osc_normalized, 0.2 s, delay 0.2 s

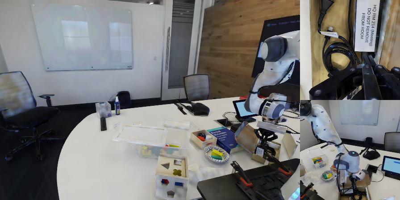R 399 -365 71, -1 1 -100, 83 56 -1, 2. Camera -164 604 670, 90 -28 -35, -29 -96 2

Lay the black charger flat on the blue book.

[0.001, 0.000, -0.058, 0.000, 0.000, 0.000, 0.95]
